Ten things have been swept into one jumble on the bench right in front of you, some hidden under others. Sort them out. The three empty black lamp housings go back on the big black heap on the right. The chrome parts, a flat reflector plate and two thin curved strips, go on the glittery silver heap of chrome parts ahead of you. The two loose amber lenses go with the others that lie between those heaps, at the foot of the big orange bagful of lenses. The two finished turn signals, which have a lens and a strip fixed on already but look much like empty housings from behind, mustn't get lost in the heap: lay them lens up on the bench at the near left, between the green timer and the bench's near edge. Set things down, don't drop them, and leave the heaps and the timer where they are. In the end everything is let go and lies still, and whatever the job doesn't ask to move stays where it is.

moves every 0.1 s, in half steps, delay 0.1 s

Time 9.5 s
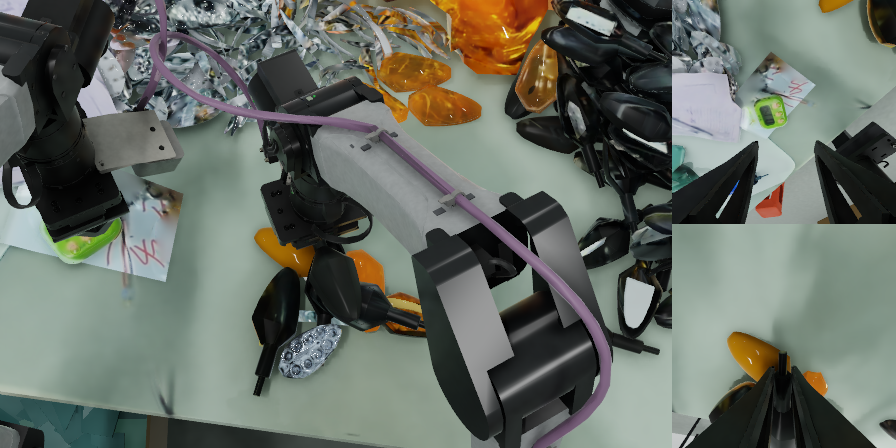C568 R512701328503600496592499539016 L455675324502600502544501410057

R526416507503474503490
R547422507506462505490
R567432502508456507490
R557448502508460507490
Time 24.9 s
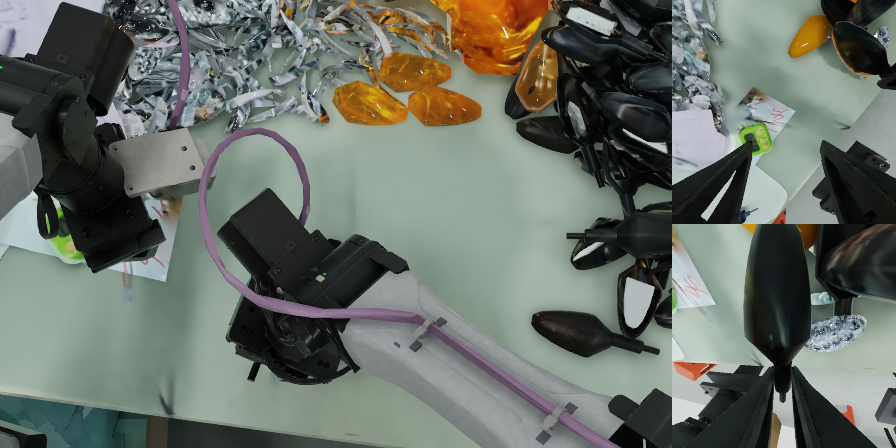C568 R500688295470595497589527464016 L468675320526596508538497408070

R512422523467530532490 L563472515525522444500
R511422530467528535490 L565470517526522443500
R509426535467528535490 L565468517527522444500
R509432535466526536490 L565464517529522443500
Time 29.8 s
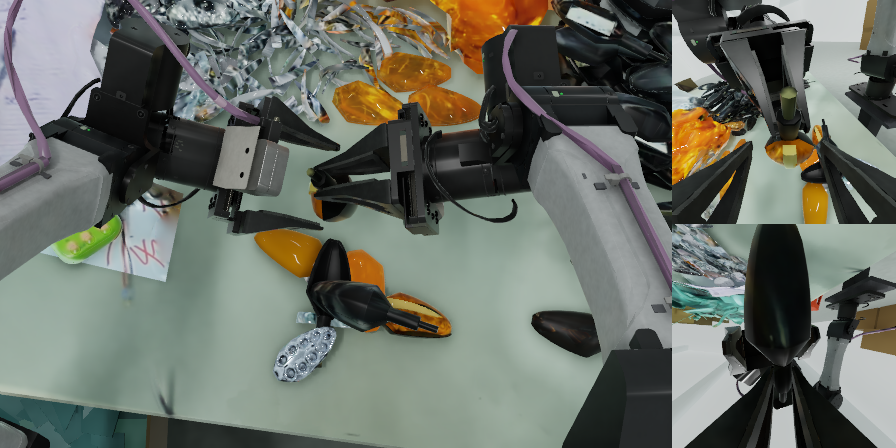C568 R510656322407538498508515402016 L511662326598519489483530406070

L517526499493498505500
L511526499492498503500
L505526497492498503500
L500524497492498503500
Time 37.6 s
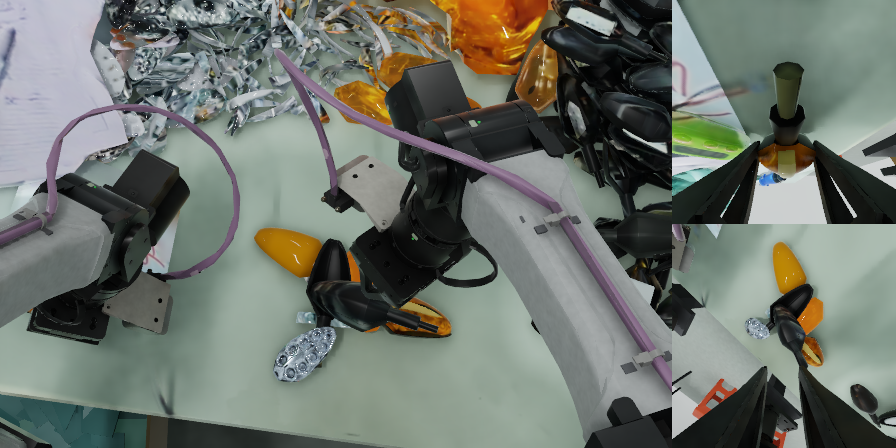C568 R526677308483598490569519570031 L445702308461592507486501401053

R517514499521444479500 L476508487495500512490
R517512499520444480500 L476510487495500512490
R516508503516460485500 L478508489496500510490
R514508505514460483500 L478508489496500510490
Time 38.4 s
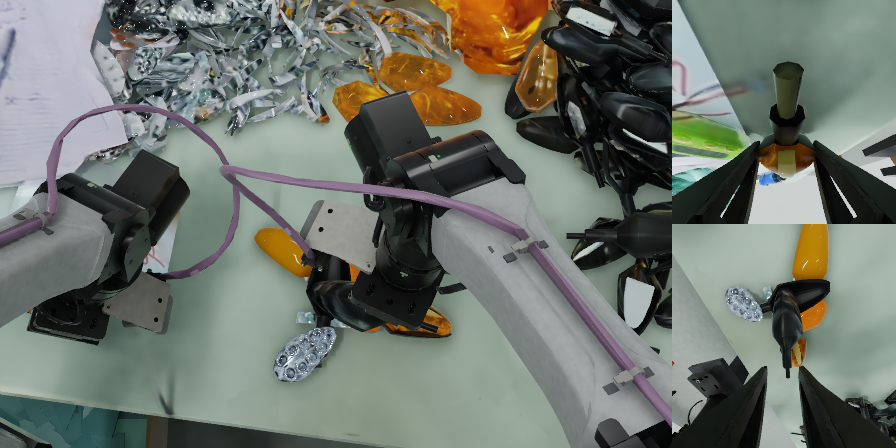C568 R528681306499600496536504593031 L445702308461592507486501401053

R508498507507492495500 L478508489496500510490
R506498505505494497500 L478508489496500510490
R505498504505496497500 L478508486495500512490
R503498503504498498500 L478508486495500512490
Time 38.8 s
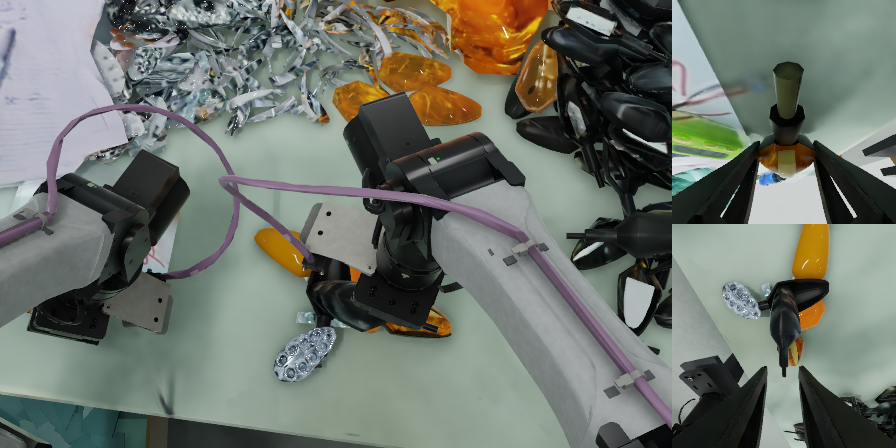C568 R528681306500600498534502594031 L445702308461592507486501401053

L476508487495500512490
L478508489496500510490
L478508489496500510490
L478508489496500510490
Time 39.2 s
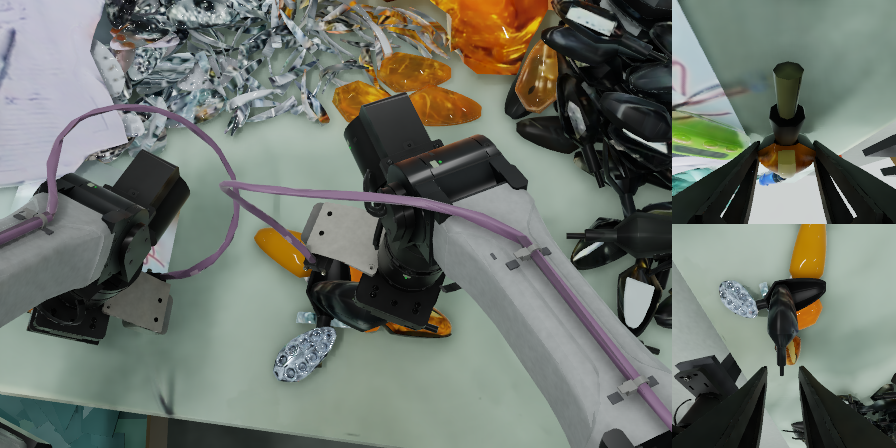C568 R529681306501600499533500594031 L445702308460592507486501401053

L479508487495500512490
R518520492 L478508486495500512514
R532536485 L478508489496500510512
R539542483 L478508489496500510511
R530540497 L478502486496500510500
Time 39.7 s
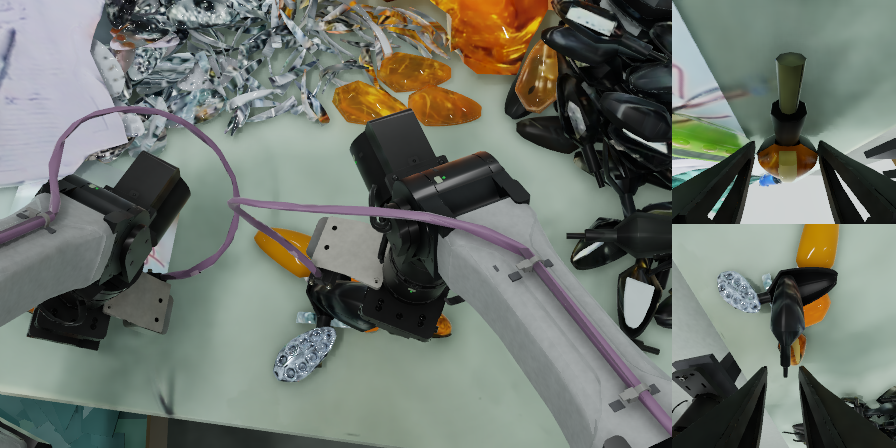C568 R532685303502600497533502594031 L445704308460591507487502401064

R515534507 L482498487495500509500
R508532509 L488498489496500507500
R506528511504498501500 L491498492496500505500
R506524511 L494498492
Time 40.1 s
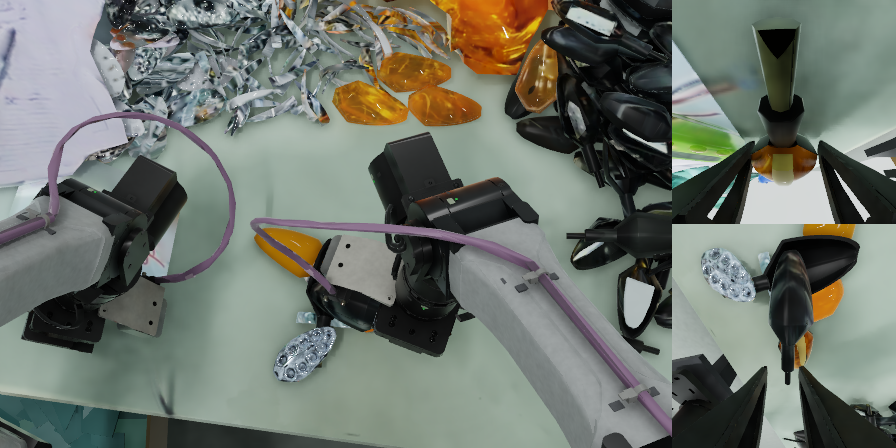C568 R534691302501600498532501595031 L443704307457590507486501401064

R506522508 L497500492
R508520507 L498500493
R506522505 L500500494
R506522505
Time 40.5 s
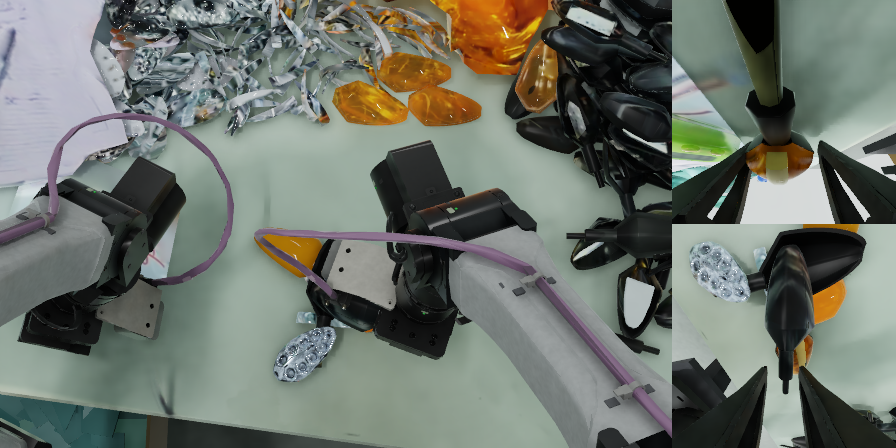C568 R535693303501600500531500595031 L443704307456590505487499401064

R505520504
R506516502
R506512502
R506510502
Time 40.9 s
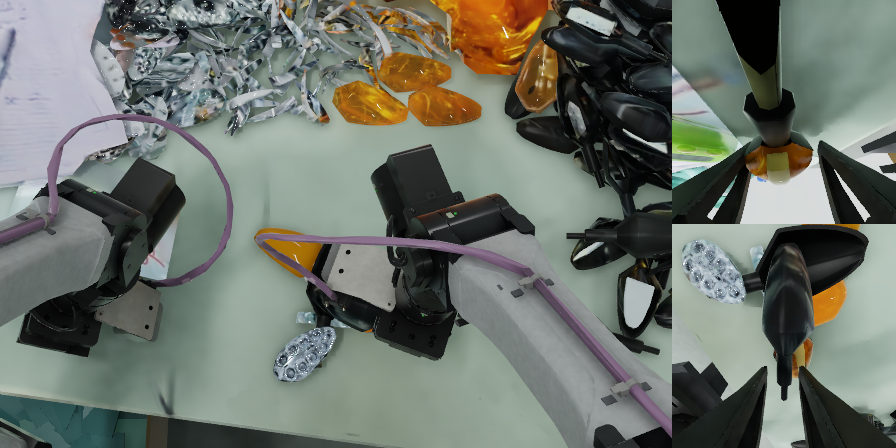C568 R534694303500600501531499595031 L442704306456590505487499401064

R506510500
R506510500
R506508500
R503504500
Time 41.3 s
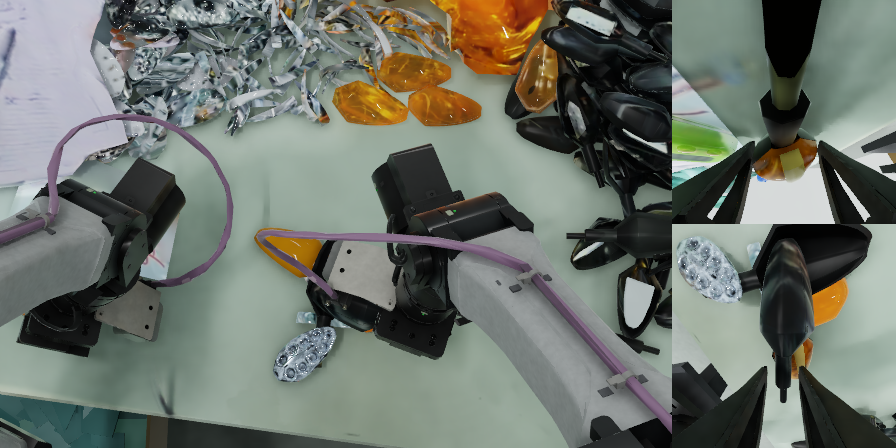C568 R535695303501600500532500595031 L442704306456590505487499401064

hold
hold
hold
R499500502500500500478
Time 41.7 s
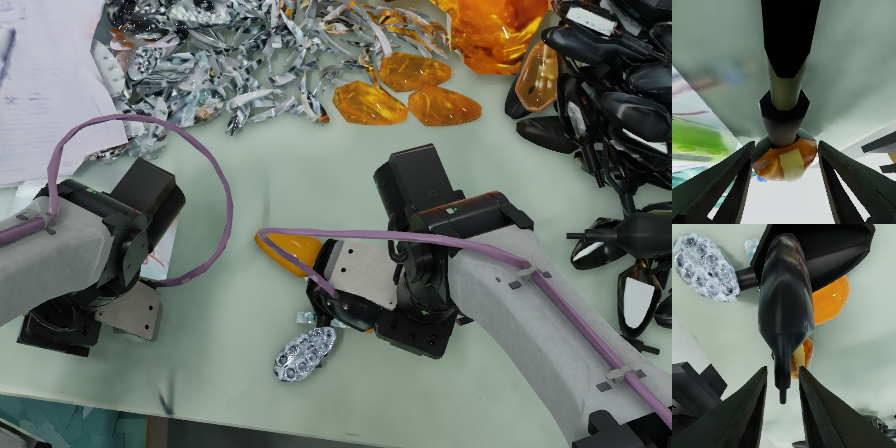C568 R535695303501600499532500595031 L442704306456590505487499401064

R500500500500500500478
R499500502500500500488
R499500502500500500494
R499500502500500500494
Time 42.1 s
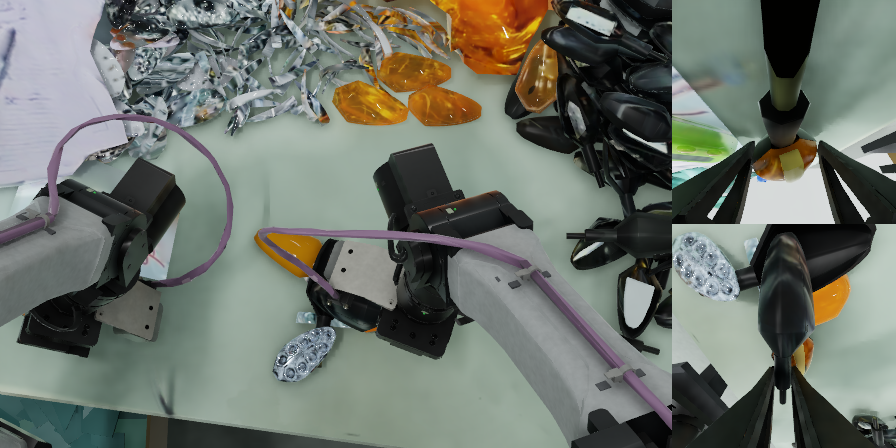C568 R535695303501600499532500595016 L442704306456590505487499401064

R499500502500500500494
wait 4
R500478500502506501485
R502456501503512500490
R505448504506526500490
R506444508511540499490
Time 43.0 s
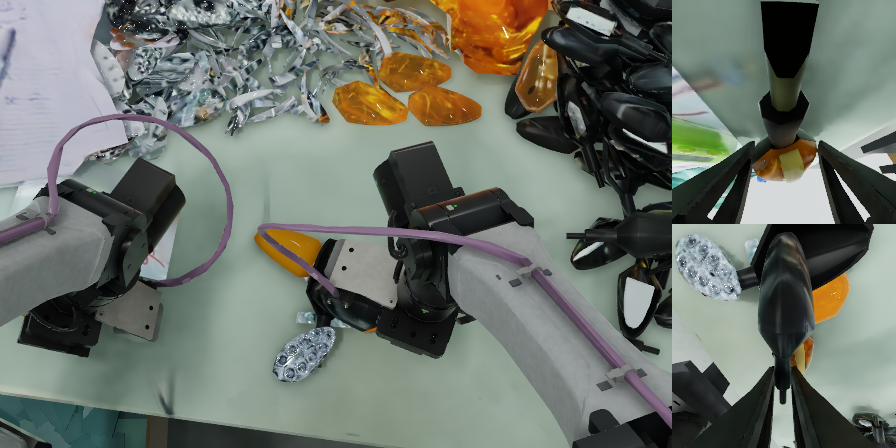C568 R535693304502600499535500594015 L442704306456590505487499401064

R513450506514552499490
R518454507514558499490
R521460513514560499490
R525462520517560499490
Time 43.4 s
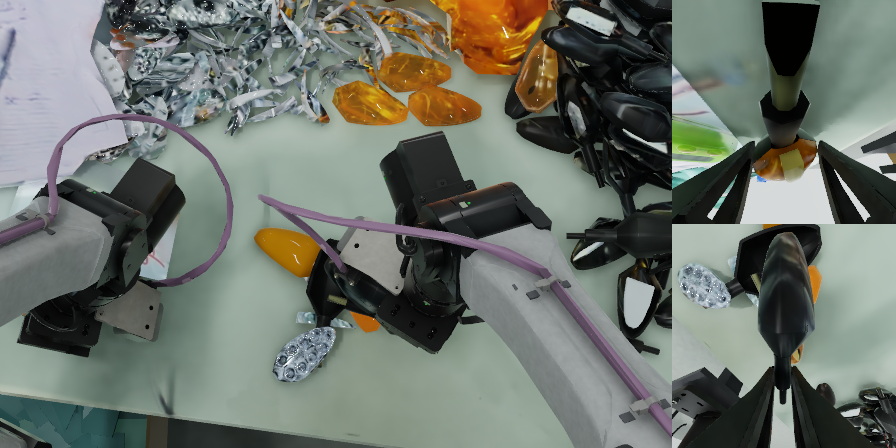C568 R537688305503600503556495582015 L442704306456590505487499401064

R527468524517560499490
R529470525518562500490
R529472528520562499490
R528472529521560500490
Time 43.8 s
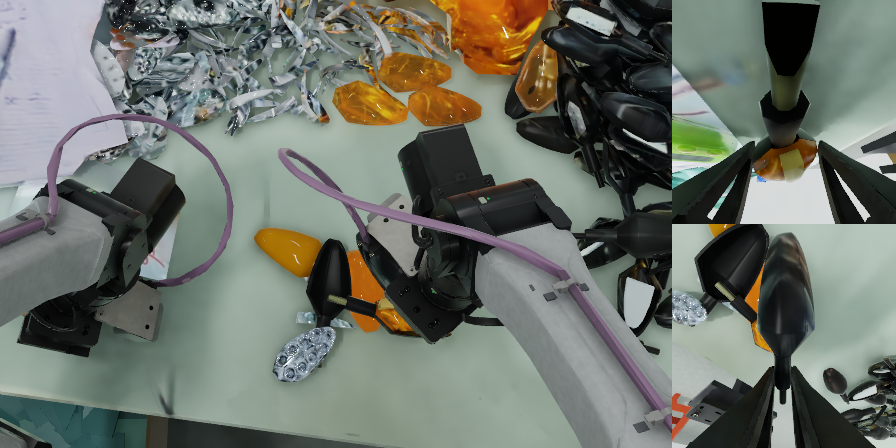C568 R542687307506600506577492563015 L442704306456590505487499401064

R528472532523560498490
R528472535524560500490
R530472539525560498490
R528474541525562498490
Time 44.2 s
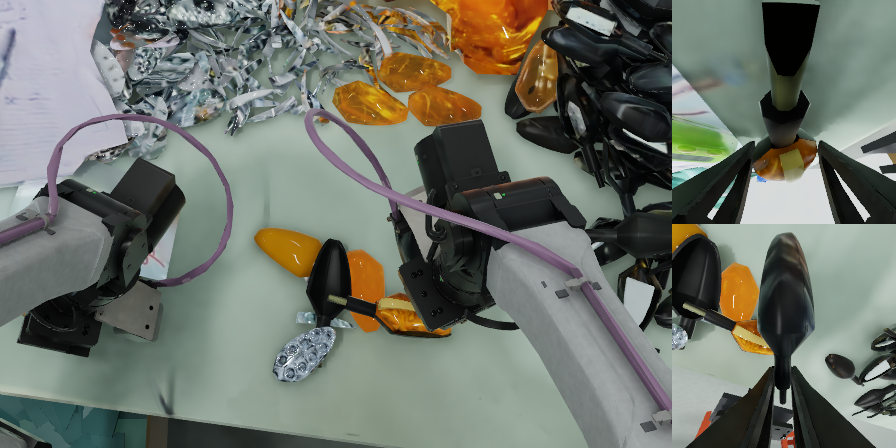C568 R546686309510599508591487539015 L442704306456590505487499401064

R530476542525562498490
R530478542525562498490
R531482540524562497490
R532482539524562497490
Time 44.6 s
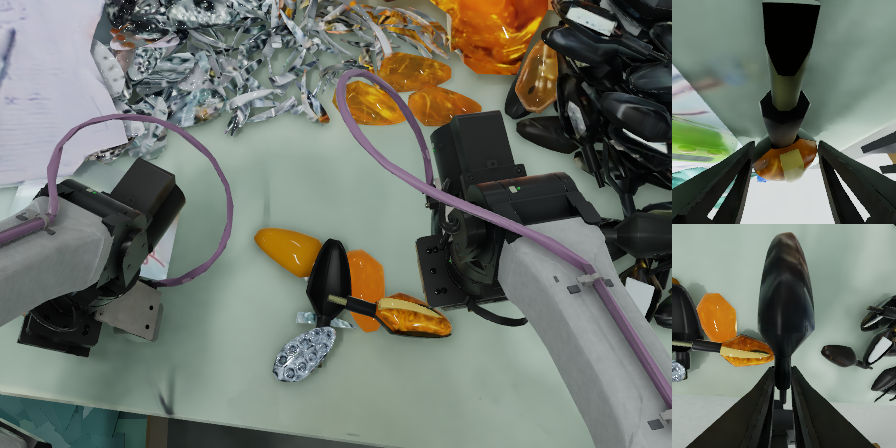C568 R550685313515598511598484511015 L442704306456590505487499401064

R532482539522562496490
R534482540522562496490
R533482542524562494490
R534482540524562494490
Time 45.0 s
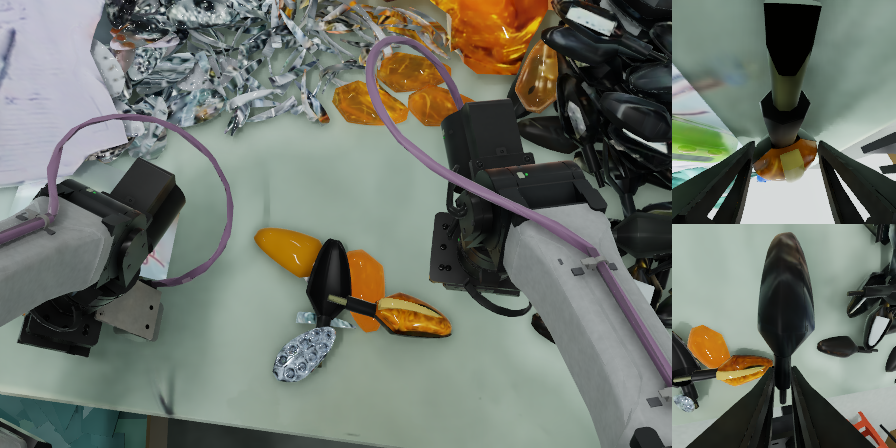C568 R555685316520597512597482482015 L443704306456590505487499401064

R535480539524562494490
R538480538525562495490
R537480537524562494490
R538482536524562494490
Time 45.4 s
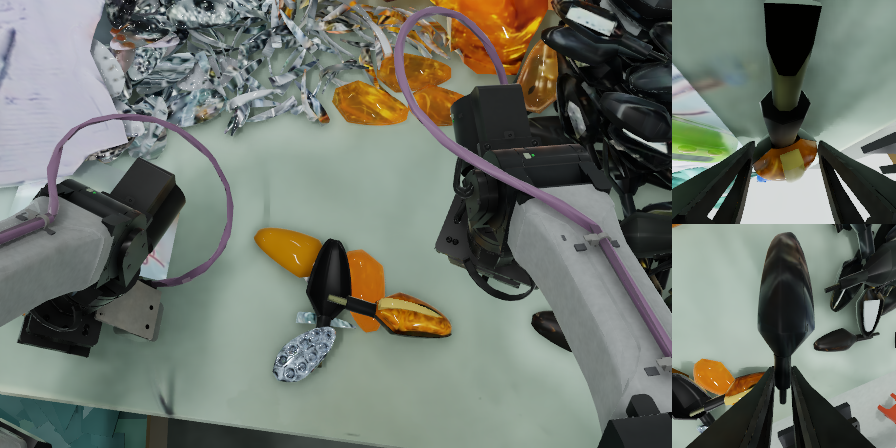C568 R559684319525596511588483455015 L443704306456590505487499401064

R538482536522562493490 L502496501
R541482533522562493490 L502492501
R538482530521558491490 L514464499
R536482526521556491490 L524436497
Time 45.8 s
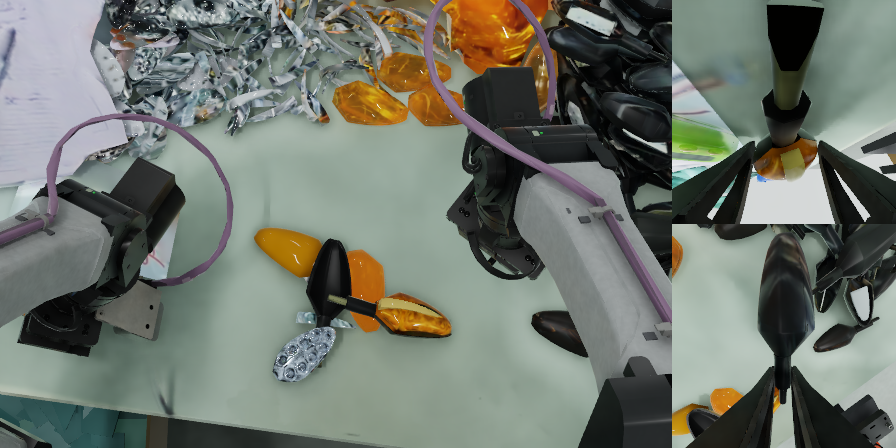C568 R563684323529595510571485432015 L443703306456590505487499401064

R531482522518546492490 L527430497
R531482519515544492490 L540432490498494493500
R532482518515544492490 L549442474495488490500
R531482516512538492490 L552450471494486489500
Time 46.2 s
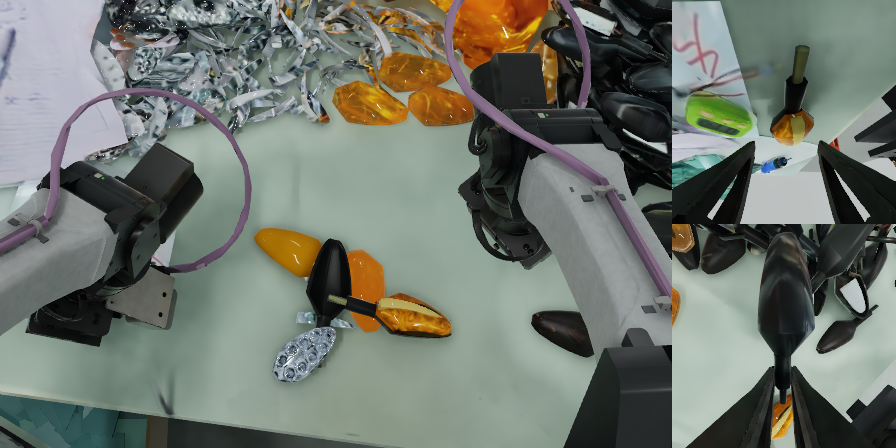C568 R566684326532594509556489418015 L449693307459591508487503401064

R532484515512540492490 L563462470496482483500
R532484515512542492490 L570472468497478479500
R532484515512540492490 L572478470499478480500
R534484513514544491490 L580482472500476476500
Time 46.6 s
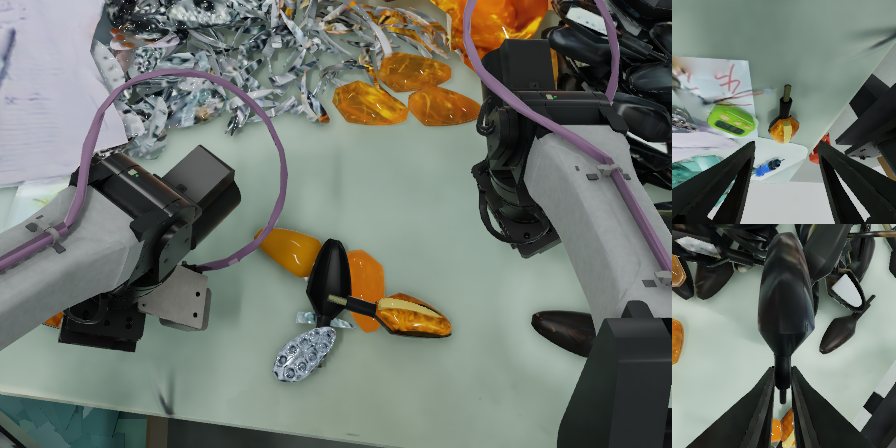C568 R569684328534594506540491409015 L460688303467594506494504400064

R536482513514546491490 L585488473501474474500
R532484512512542489490 L572492478500476479500
R535484512512544489490 L578496478500474476500
R538484512512548489490 L584498480501472472500
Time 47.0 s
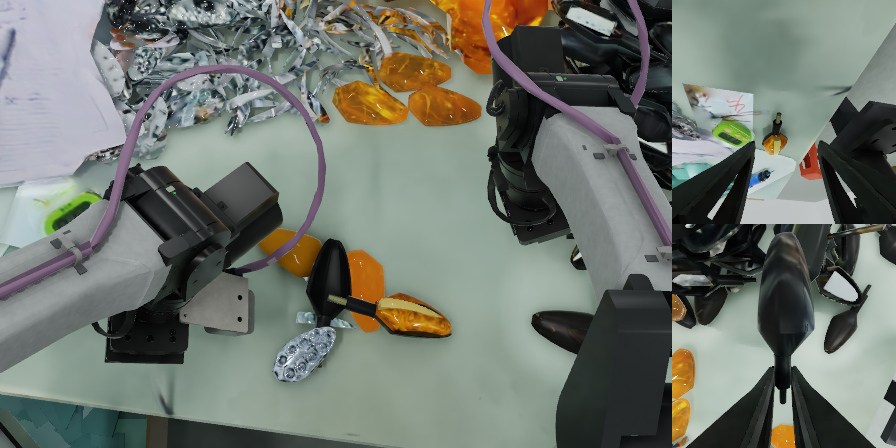C568 R572684330536593503521495402015 L470687300477597505504506400064

R535484509511540491490 L568500485501478477500
R548486515508534491490 L579500489502476473500
R561488518508528491490 L589500490505472467500
R557488520505520491490 L583498493505476470500
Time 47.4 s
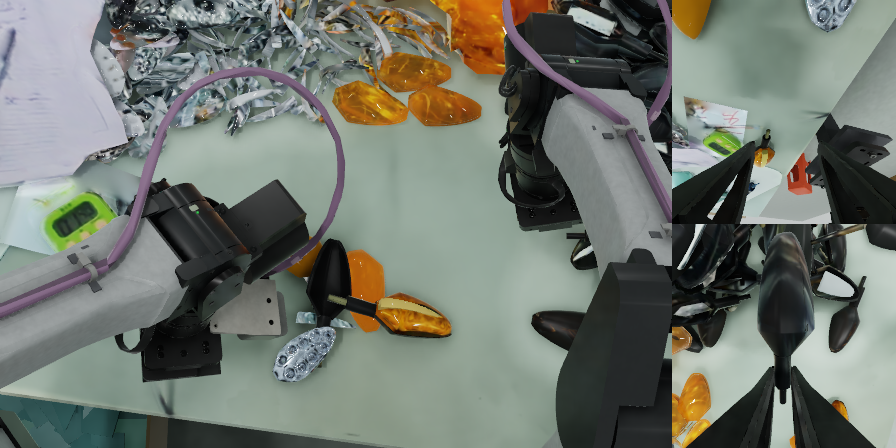C568 R577684332536593500504498400015 L479687296488599504515506401064

R564494521505512491490 L589498492505472464500
R566498525502506491490 L589496495506470463500
R557496523502502491490 L575496496505476467500
R551504523502500491490 L571496495506474466500
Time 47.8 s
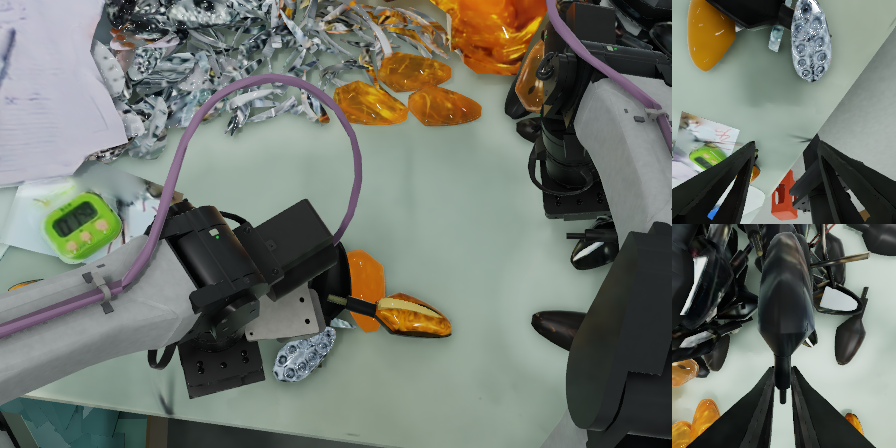C568 R585686335537593497497498400015 L489688294502600506527505404064

R540508519505498491490 L562496496506474466500
R535510520505496491490 L558498495505476467500
R532514518504498493490 L555496498506478466500
R525516511502498491490 L551496499506478468500
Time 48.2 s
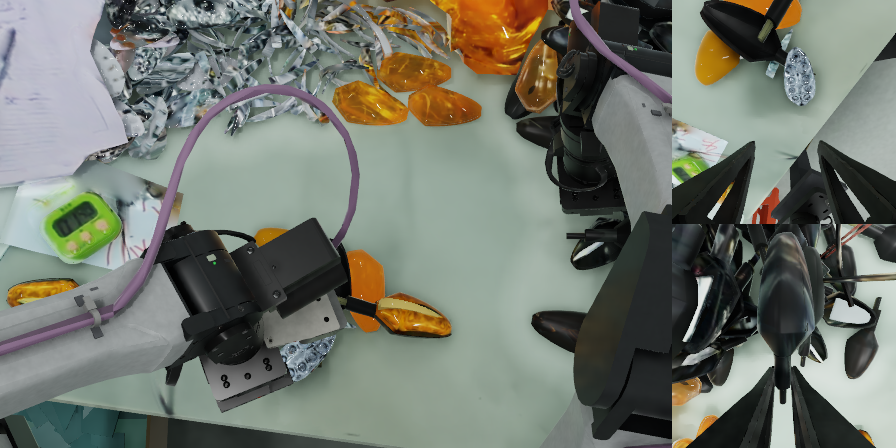C568 R589689337537593499497500400015 L495688293513599509539503408064

R520516507501498493490 L548494500506480468500
R519514503501498493490 L546494503507482471500
R517514499501500493490 L543494503505484473500
R515516498498500493490 L541494504505484473500
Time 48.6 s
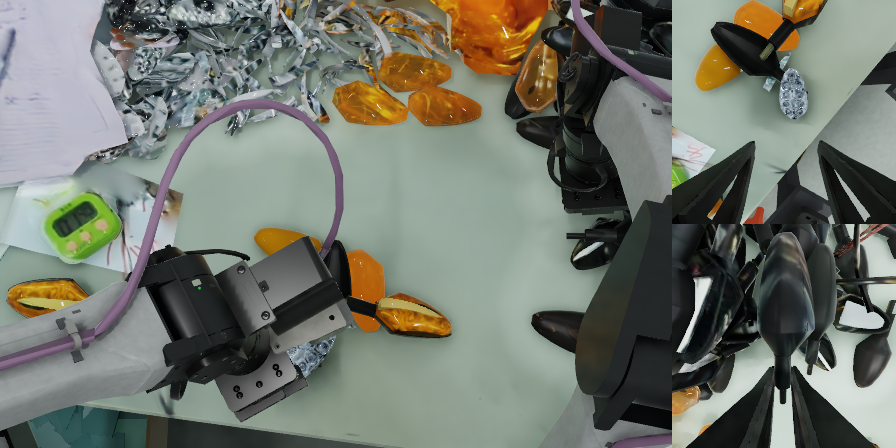C568 R590691338537593500498500400015 L498689292523596513548501412064

R515518498498500493490 L541492504507484471500
R515514498498500493490 L537490503505488476500
R514506496498500493490 L531490503506492481500
R514500496498500493490 L527488508503496487500
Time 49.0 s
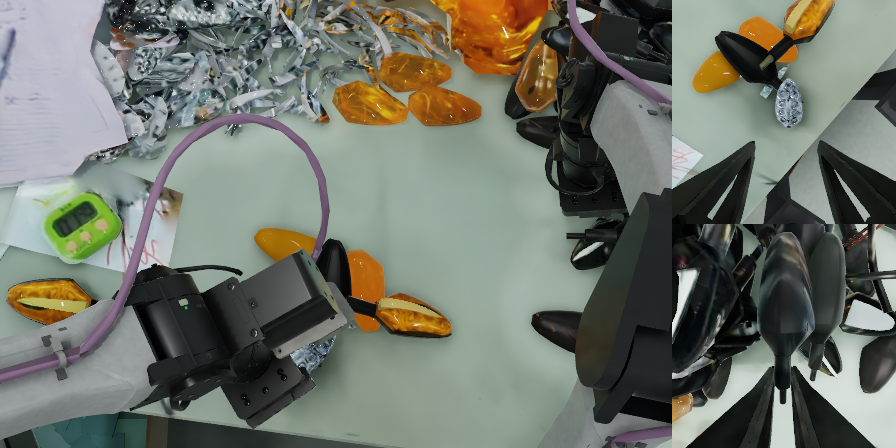C568 R591694339537593499498500400015 L501689291530594516554497416064

R514500493498500493490 L520492507504498490500
R514500493498500493490 L518492507504500493500
R514500493498500493490 L518492507504500493500
R511500494500502494490 L514494505502500494500
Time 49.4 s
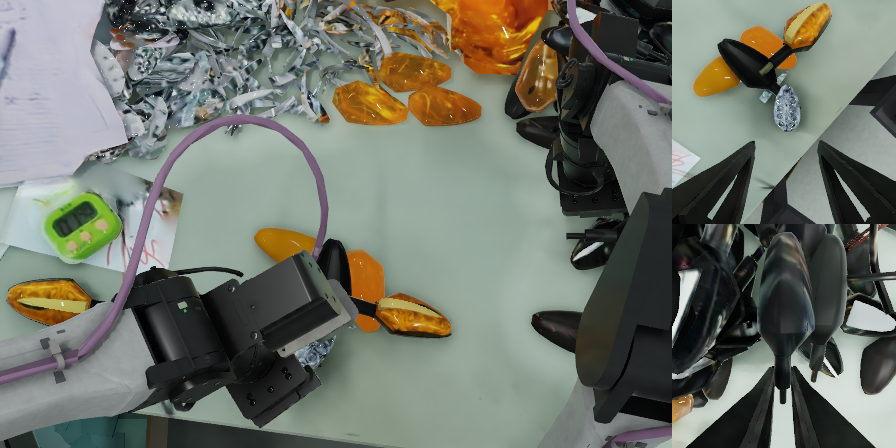C568 R591694339538592500499500400015 L502688292532593517555497416064

R510500495 L510496504
R507498495 L507498501
R504498495 L504498501
hold
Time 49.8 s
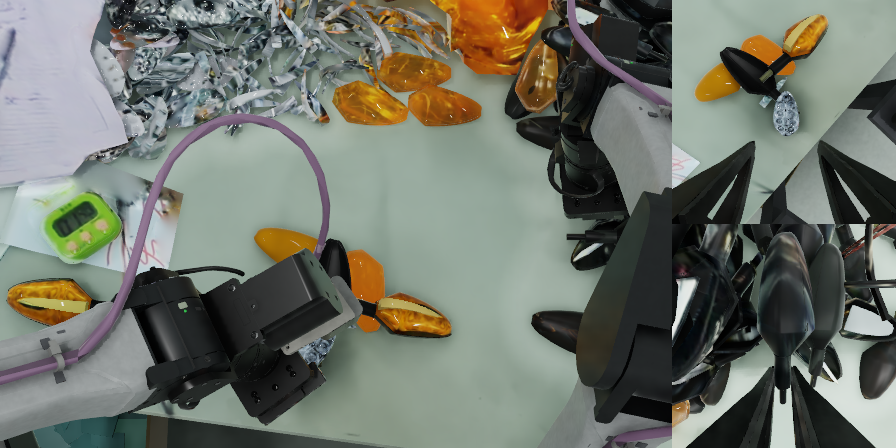C568 R592694338540592499498500400015 L503688292534592518555496416064

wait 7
R499496502
R499496502
R500496503
R499496502
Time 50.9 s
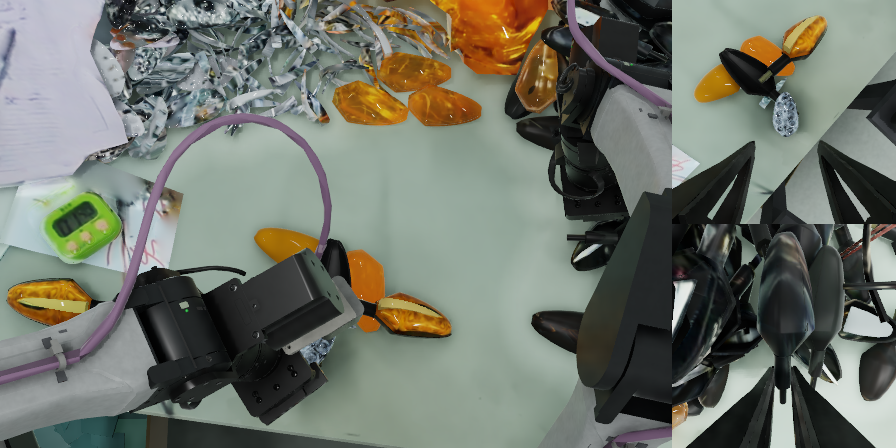C568 R592694338540592499498500400015 L504688292534592518554496416064

R497498503
R497498503
R497498503
R497498503
R497498503500498500516 L499526502497500497493
R497498503500498500516 L502548504492498493492
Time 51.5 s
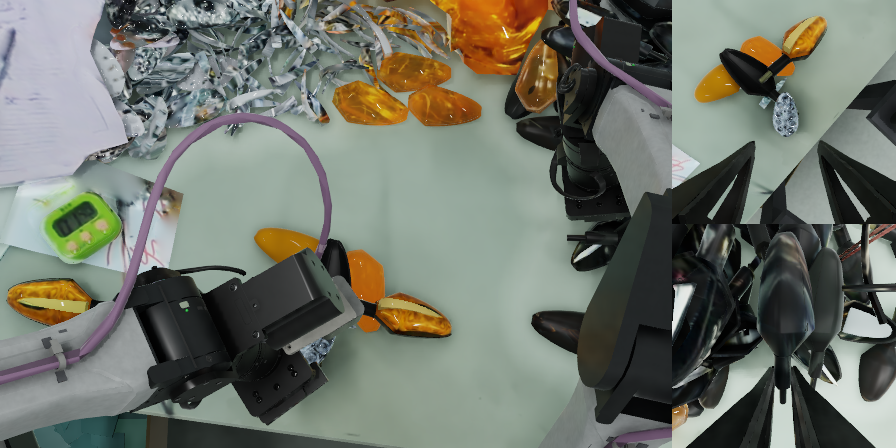C568 R593694338540592499498500400016 L504688292534592518554496416062

R497498503500498500514 L500550503492498493495
R497498503 L502554504493498496500
R497498503 L510542506497498495500
R497498503 L513540509500498494500
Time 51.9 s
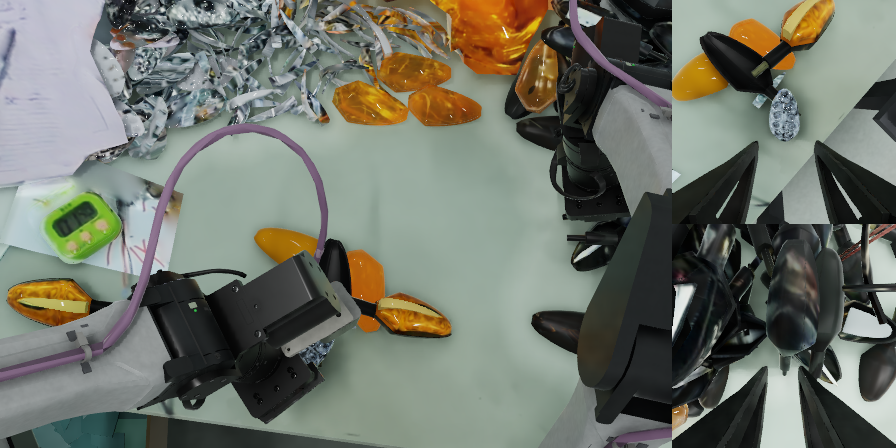C568 R593694338540592499498500400030 L505695292535593514555492417057

R497498503 L506538508
R497498503 L505532507
L502528507
L500528506
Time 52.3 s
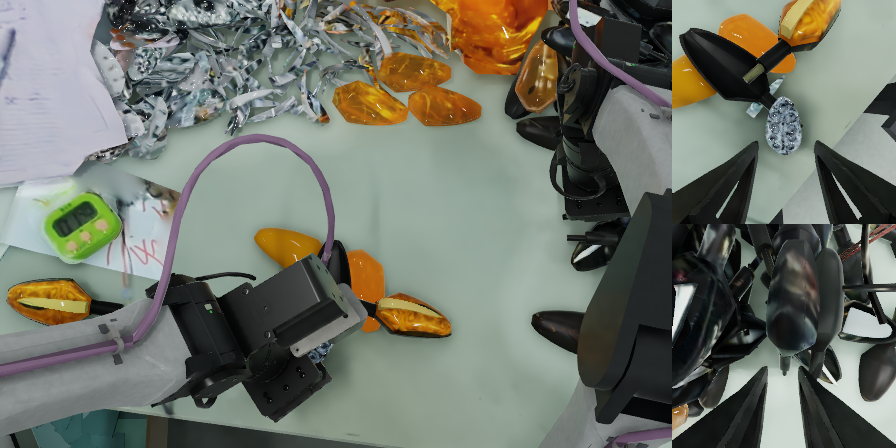C568 R593694338540592499498500400030 L507699293536592514554491417057

L499526504500498497500
L497526503
L497526503
L496522502
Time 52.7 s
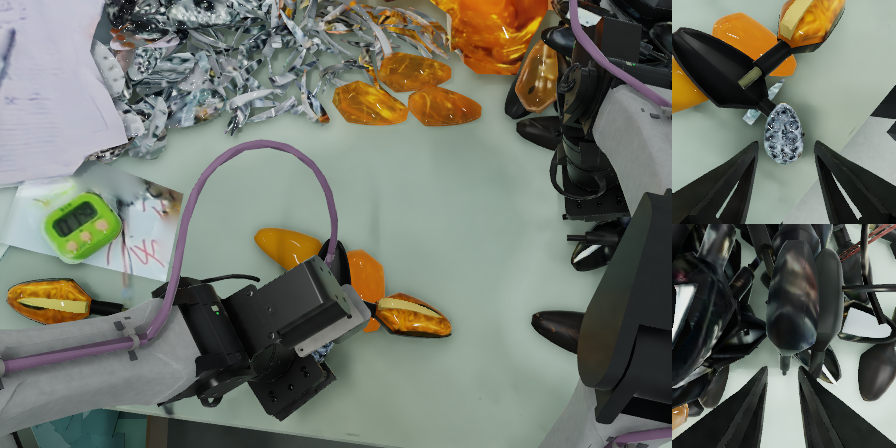C568 R593694338540592499498500400030 L508702293537592514554491416057

L492518501
L490512499
L490512499
L487512499
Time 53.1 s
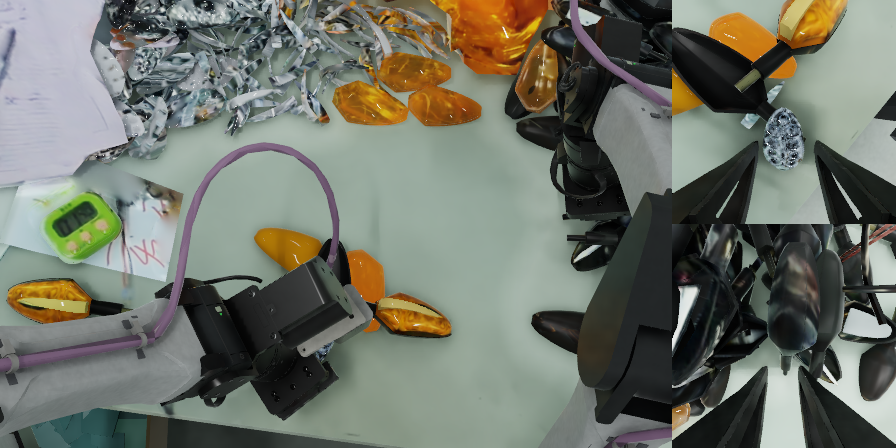C568 R593694338540592499498500400030 L508703293538592514554491416057

L487512499
L489510498
L494504500
hold
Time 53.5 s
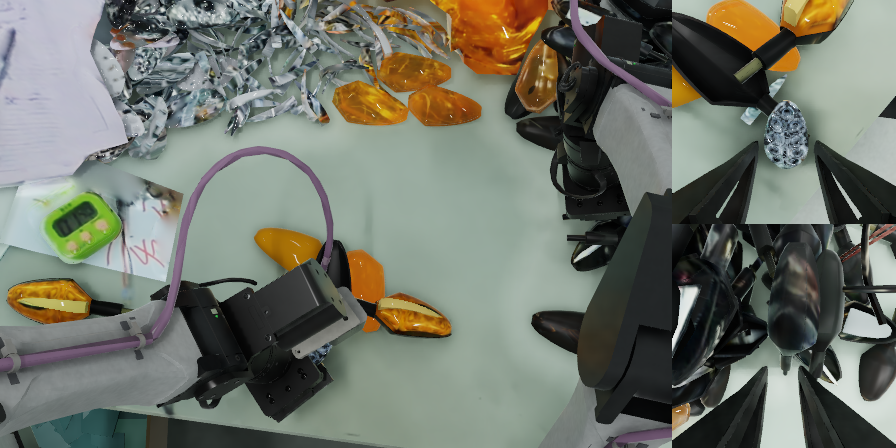C568 R593694338540592499498500400030 L507704293537592514555491417057

hold
hold
hold
hold
L500500500499498502476
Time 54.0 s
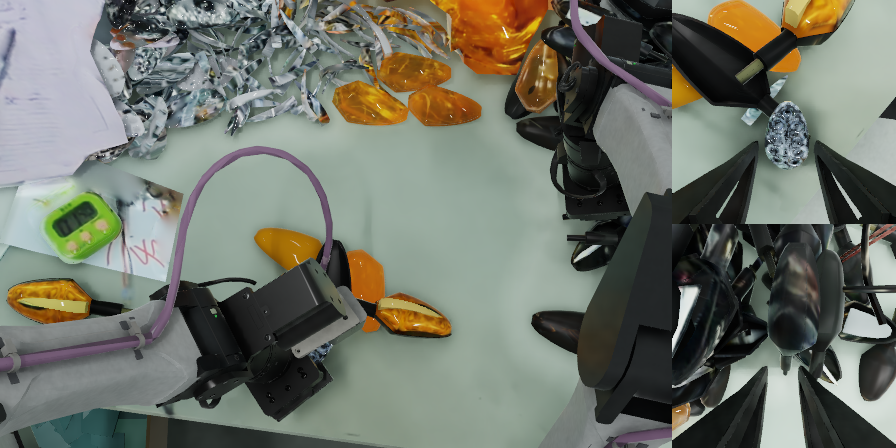C568 R593694338540592499498500400030 L507704293537592514555491417057

L500500500499498502476
L500500500499500502486
L500500500499500502492
L500500500500500500492
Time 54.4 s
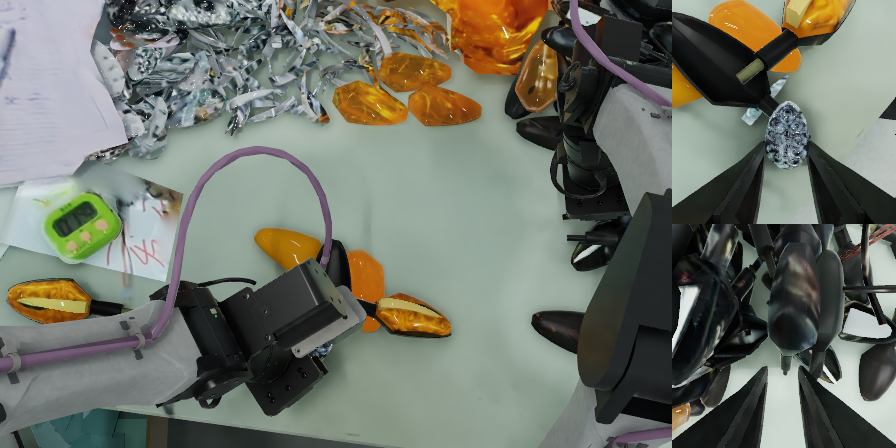C568 R593694338540592499498500400030 L507704293537592514555490417041

L500500500500500500492
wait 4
L497468503499498502460
L496436505
L495410514499494502490
L493396523500492500490
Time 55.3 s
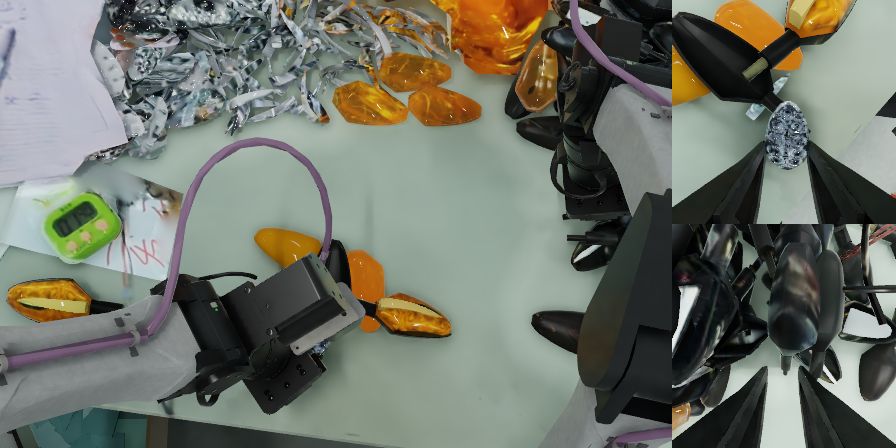C568 R593694338540592499498500400030 L507698294536592514556490418041

L473424540496490505490
L455452551495490509490
L455476546495494509490
L459488547496500507490
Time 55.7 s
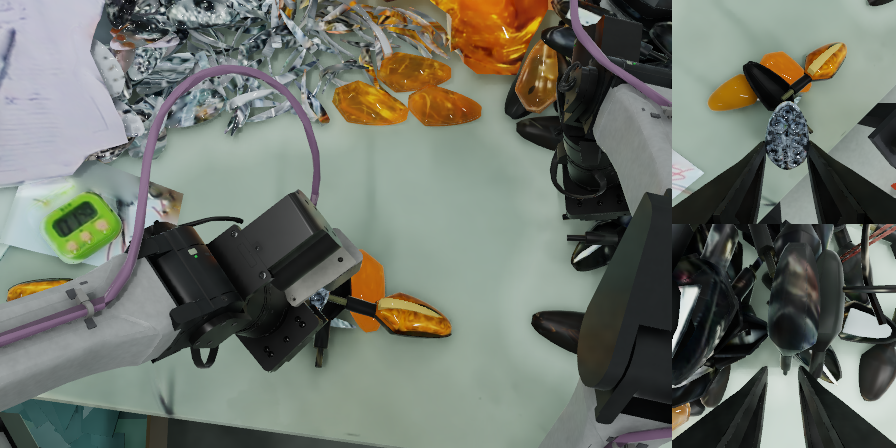C568 R593694338540592499498500400030 L502688304534593517565490425041

L466494555498502506490
L464498569498500506490
L475496553
L477494554500506503490
